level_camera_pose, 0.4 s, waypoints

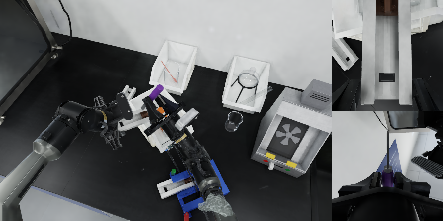R -37 503 360, -60 -46 66, -62 -25 -74, 18. L -149 611 336, 22 90 39, 40 28 -87, 47. Camera 790, 0 84 54, 100 -1 0
R491626340440454566438475426018 L463653334522590539540528413047

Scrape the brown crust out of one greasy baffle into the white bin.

R486639342439459568438470427000 L463653334522590539540528413004
